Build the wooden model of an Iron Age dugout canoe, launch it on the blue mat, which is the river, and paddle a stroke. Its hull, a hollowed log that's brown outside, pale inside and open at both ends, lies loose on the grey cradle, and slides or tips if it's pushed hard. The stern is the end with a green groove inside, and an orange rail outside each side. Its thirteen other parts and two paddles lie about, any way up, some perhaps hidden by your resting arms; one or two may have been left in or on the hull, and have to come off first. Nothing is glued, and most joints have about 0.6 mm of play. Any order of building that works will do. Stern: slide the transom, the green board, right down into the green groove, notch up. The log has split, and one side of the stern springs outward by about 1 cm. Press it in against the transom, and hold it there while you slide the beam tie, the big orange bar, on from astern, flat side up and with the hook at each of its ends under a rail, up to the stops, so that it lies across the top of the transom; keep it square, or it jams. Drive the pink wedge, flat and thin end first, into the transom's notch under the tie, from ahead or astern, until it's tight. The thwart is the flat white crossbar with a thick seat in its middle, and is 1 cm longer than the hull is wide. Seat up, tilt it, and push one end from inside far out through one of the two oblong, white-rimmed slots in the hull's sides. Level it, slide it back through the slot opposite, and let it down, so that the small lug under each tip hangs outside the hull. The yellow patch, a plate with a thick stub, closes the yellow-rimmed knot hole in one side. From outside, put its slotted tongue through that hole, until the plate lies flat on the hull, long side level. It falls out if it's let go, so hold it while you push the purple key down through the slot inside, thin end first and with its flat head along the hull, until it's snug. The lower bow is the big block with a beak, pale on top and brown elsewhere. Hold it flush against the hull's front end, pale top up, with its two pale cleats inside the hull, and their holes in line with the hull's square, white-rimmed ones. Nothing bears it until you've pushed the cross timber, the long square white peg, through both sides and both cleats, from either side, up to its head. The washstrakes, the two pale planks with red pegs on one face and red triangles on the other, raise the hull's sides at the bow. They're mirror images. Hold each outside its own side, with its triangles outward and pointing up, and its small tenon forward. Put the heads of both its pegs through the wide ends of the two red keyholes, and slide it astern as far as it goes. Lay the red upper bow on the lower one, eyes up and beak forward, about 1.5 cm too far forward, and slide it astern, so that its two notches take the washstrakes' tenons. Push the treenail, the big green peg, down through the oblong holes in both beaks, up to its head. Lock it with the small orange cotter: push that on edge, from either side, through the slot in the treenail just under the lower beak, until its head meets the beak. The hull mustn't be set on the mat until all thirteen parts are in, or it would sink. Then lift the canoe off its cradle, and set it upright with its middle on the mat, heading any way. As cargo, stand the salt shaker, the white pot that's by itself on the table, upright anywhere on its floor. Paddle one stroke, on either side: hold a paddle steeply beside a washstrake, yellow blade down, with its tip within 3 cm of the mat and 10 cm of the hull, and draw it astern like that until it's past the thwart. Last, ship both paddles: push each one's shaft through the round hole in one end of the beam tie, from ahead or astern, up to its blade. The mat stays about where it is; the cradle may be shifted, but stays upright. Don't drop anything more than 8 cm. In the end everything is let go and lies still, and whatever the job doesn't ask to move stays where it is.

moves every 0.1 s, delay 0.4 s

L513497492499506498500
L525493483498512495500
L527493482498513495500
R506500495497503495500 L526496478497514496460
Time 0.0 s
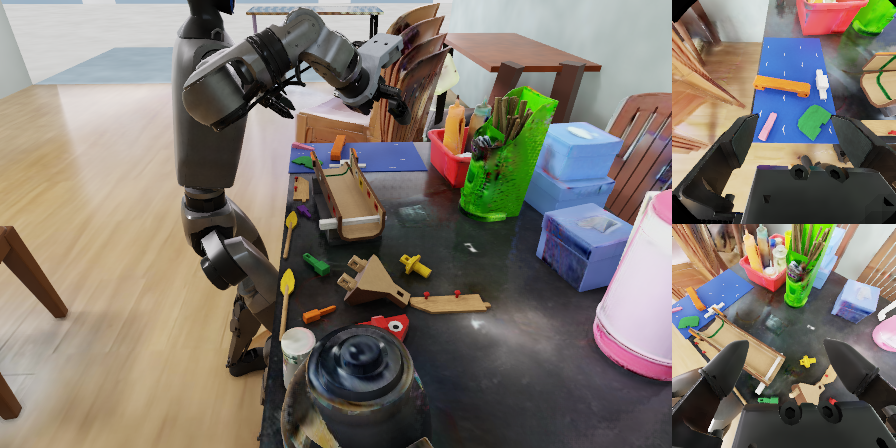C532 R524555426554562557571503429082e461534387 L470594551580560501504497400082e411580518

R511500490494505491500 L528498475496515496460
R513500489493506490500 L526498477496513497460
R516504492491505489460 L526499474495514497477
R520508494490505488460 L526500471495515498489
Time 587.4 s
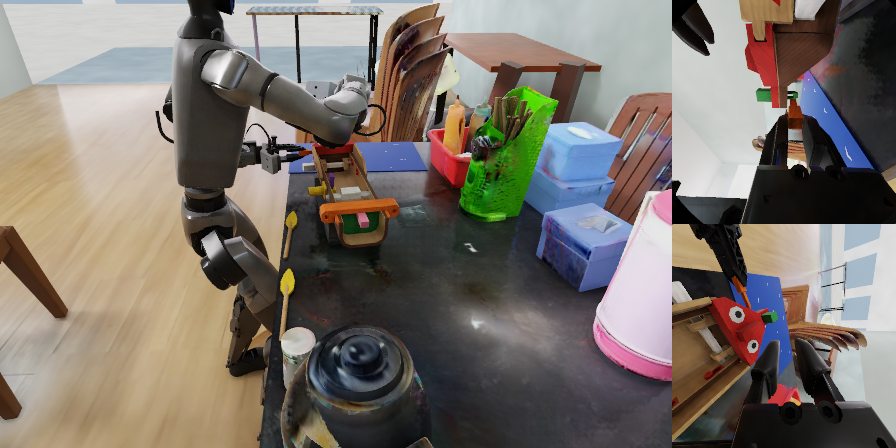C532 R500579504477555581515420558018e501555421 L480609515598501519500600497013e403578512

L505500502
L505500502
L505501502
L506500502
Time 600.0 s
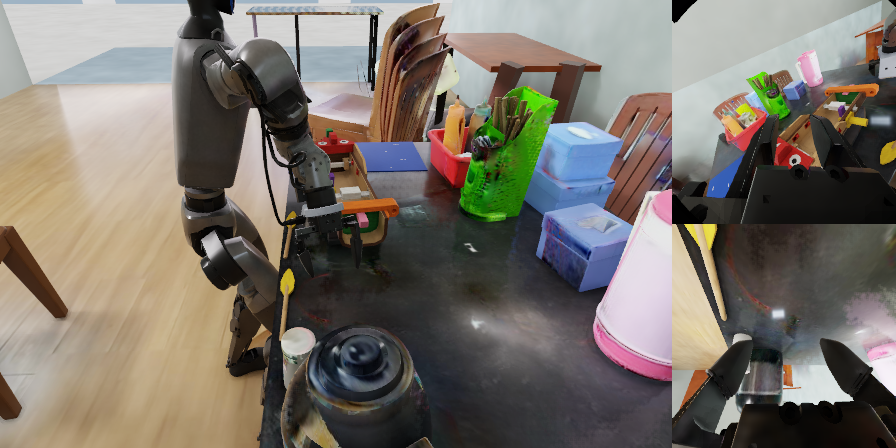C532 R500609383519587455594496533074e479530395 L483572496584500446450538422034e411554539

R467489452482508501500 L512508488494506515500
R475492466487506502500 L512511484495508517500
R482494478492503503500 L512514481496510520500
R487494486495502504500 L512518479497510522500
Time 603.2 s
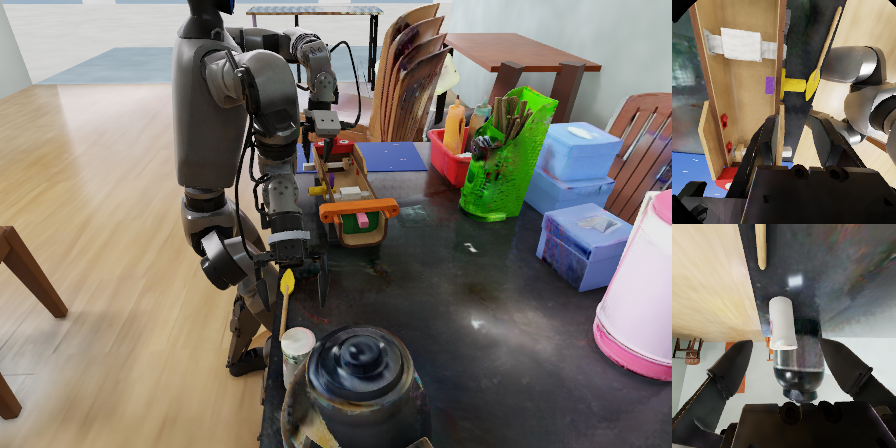C532 R487607361513571431599499517074e479534394 L489594464493599487404490475034e477538502

L505498502
L506497500
L507496499499498497500
L507496499499499497500
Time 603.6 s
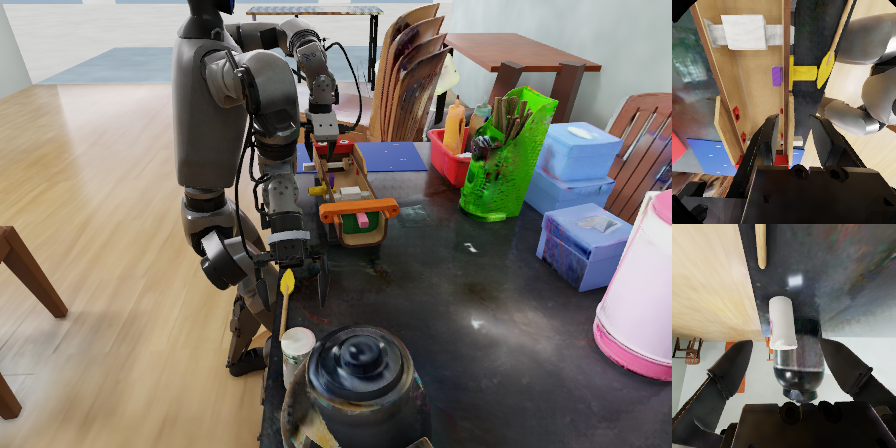C532 R487607361513571431599499517074e479534394 L491595467498600500402498482034e477533498

L506495499499499498500
L506495498
L506495499499498497500
L507495499499498497500
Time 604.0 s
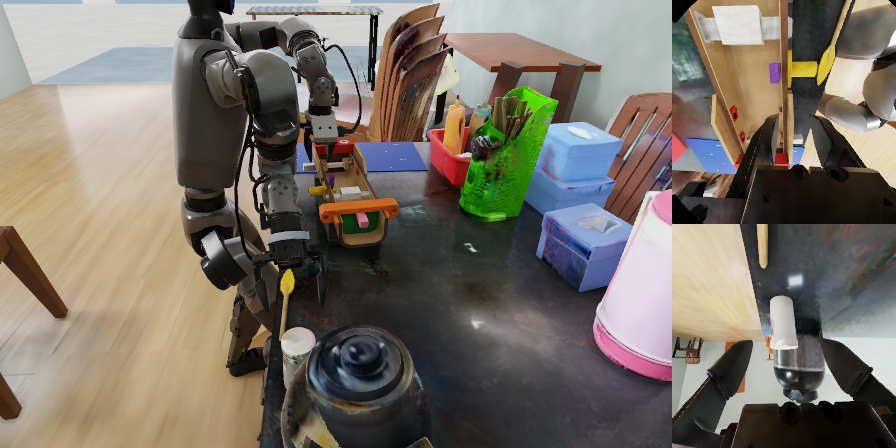C532 R486607361513571431599499517074e479534394 L491595468497600503402497483034e477533497

L507495499499498497500
L506496498
L506496498499498498500
L506496498
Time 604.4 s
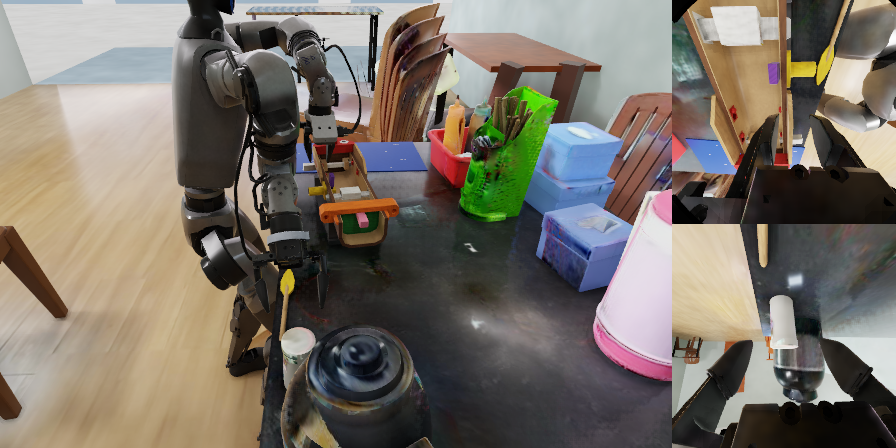C532 R487607361513571431598499517074e479534394 L491595467497600503401497483034e477533497

L506496499
L506496499
L505496499
L506496499
L506496499
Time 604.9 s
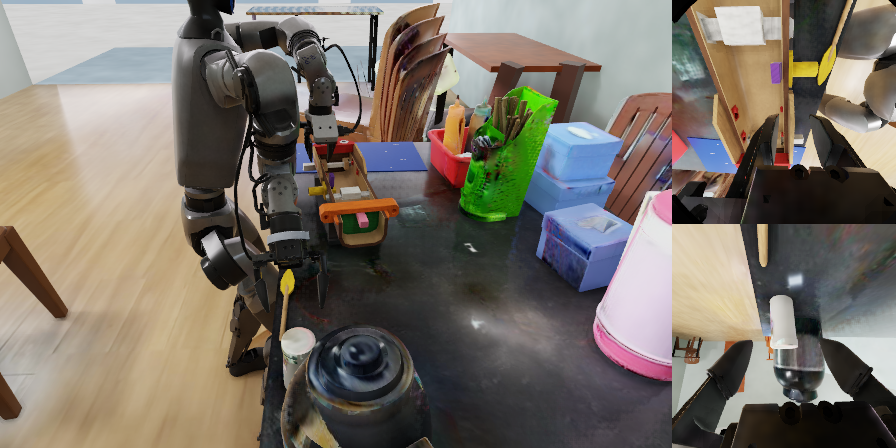C532 R486607361513571431598499517074e479534394 L491595467498600503402498483034e477533497

L506496499
L506496499
L506496498
L506496499
L506496499499499498500
L506496499499499498500
L506496499499499497500
L507495499499498497500
L506495499499498497500
L506495498498498498500
L506495498498498498500
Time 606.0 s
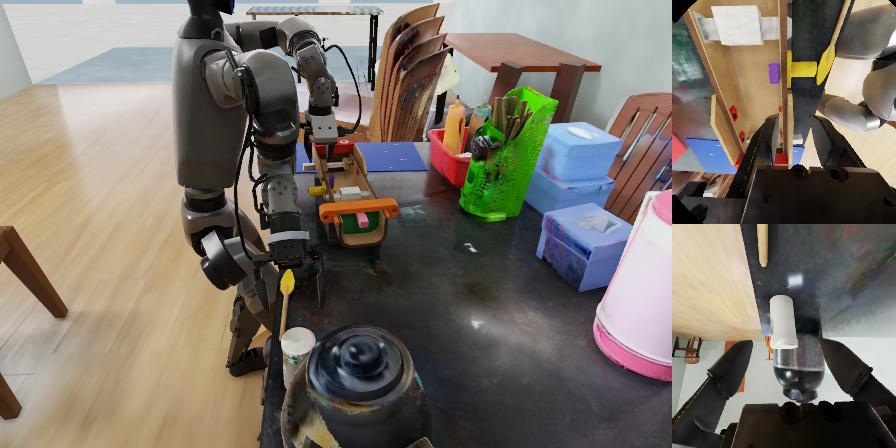C532 R486607361513571431598499517074e479534394 L490595467497600503401497483034e477533497

L506496498
L506496498
L506496498
L507502498499498497500
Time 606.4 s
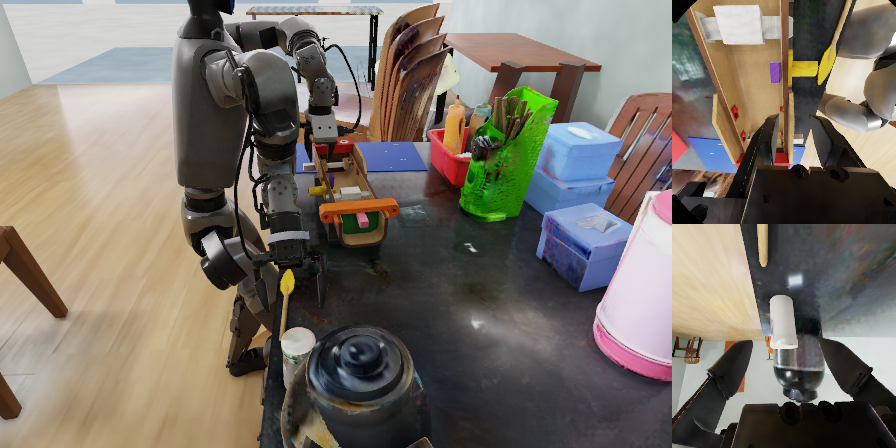C532 R486607360513571431598499517074e479534394 L491595468498600503401498483034e477533497

L508507498499497497500
L508512498499497497500
L510513499499497497500
L509514500499498497500
L507515500499499497500
L506509500500499497500
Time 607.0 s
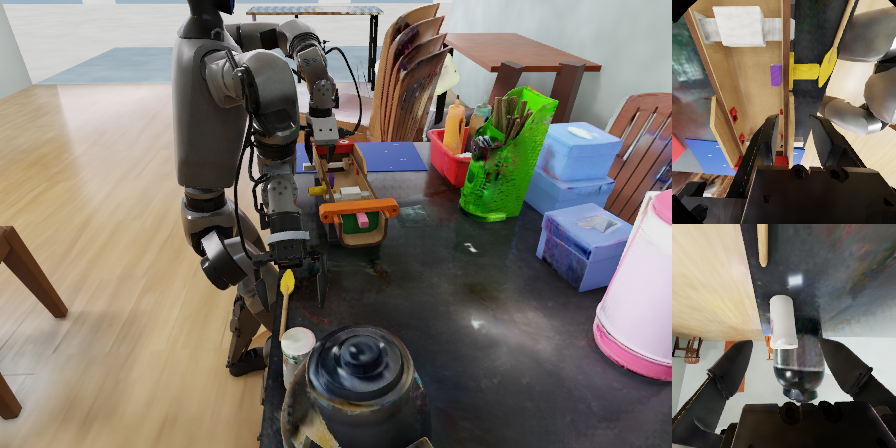C532 R486607360513571431598499517074e479534394 L491597467497600502402498482034e477534497

L505508500
L506507500
L505508500
L505505500
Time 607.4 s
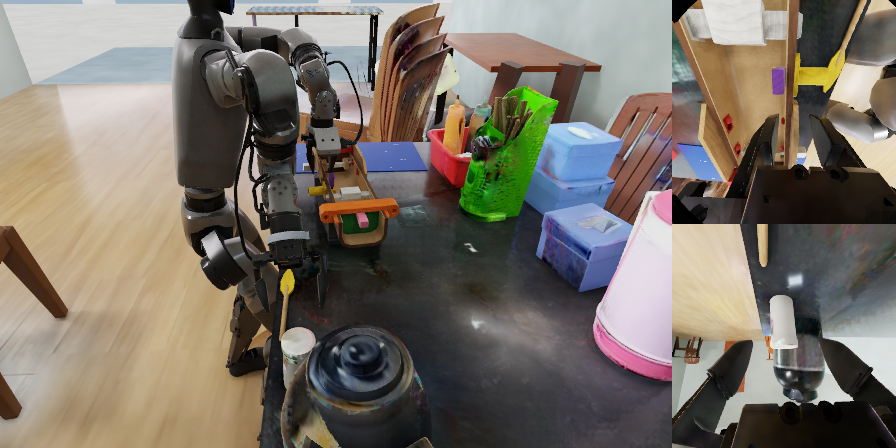C532 R486607360513571431598499517074e479534394 L492602467498600501402498480034e478538497

L505505500
L504506500
L505505500
L505503500
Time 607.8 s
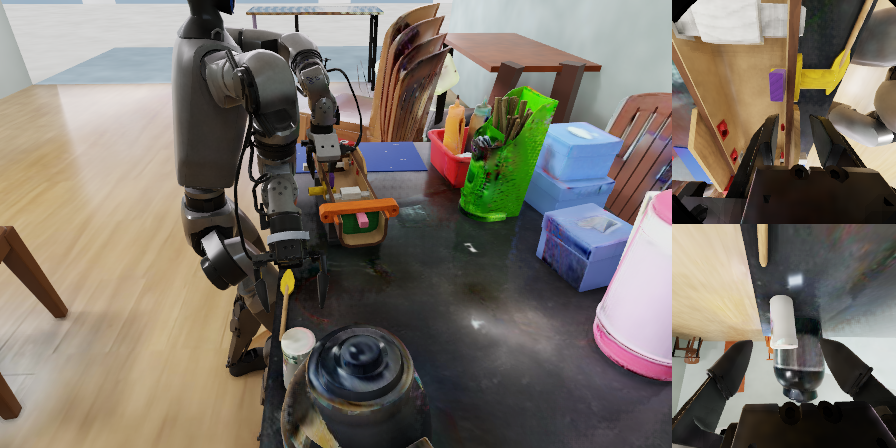C532 R486607360513571431598499517074e479534394 L492606467499600501402499480034e478541496

L505502500
L504501500
L504500500
L504499500
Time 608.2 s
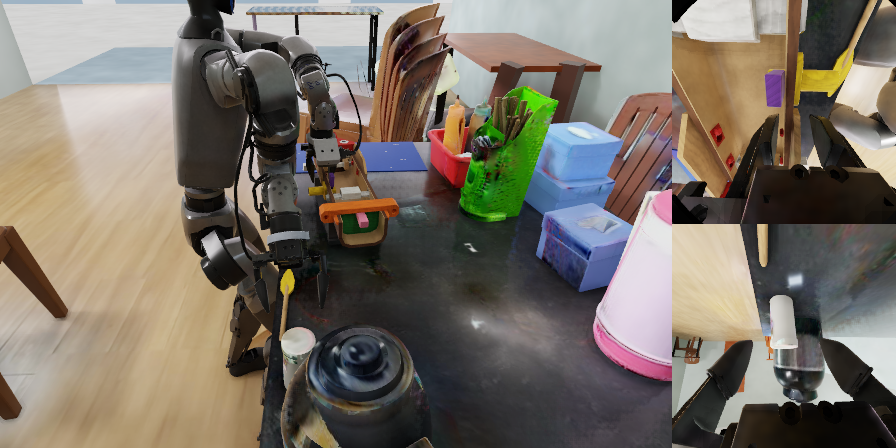C532 R486607360513571431598499517074e479534394 L492608467499600501402499480034e478542496

L504499500
L504499500
L504499500
L504498500
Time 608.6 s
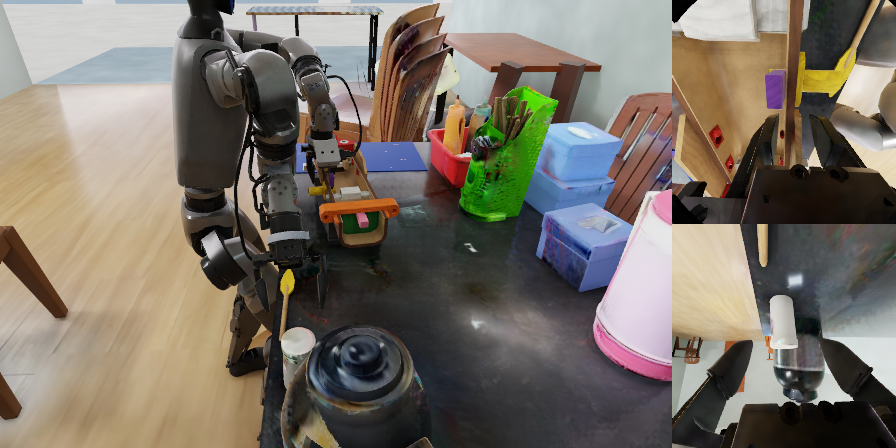C532 R486607360513571431598499517074e479534394 L492609467499600501402499480034e477543496

L504498500
L503498500
L503498499
L503499500
L503499500
L503498499e500495498
L503498499e500495498
L502499500
L502499500
L503498500
L503498500
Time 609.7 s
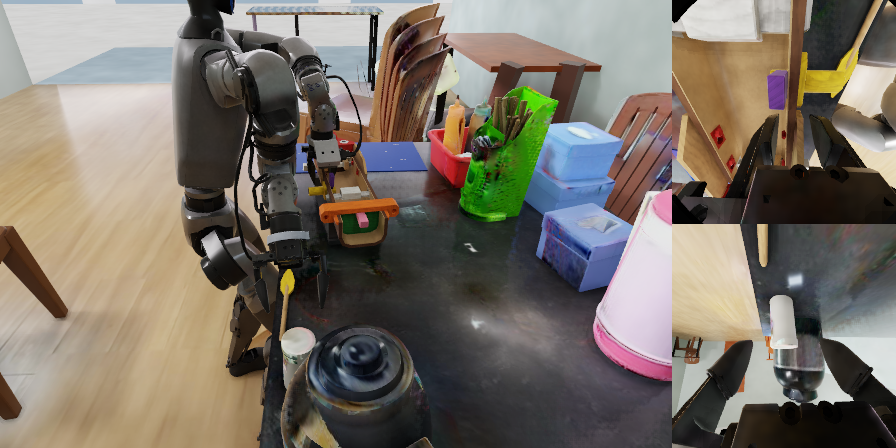C532 R487607360513571431598499518074e479534394 L492609467500600501402500480034e477542496

L503498500
L503498500
L503498500
L503498500
L502498500
L502498500
L502498500
L502498500
L502498500
L501500500500501501500
L499501500501501502500
hold
L500501500
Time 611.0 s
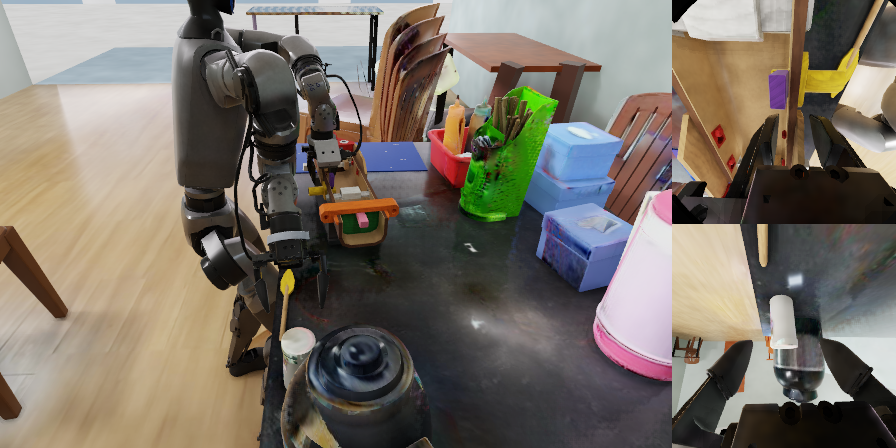C532 R487607360513571431598499518074e479534394 L492609467500600501402500480034e478542496

hold
hold
L501500500500501500466
L501500500500500500466
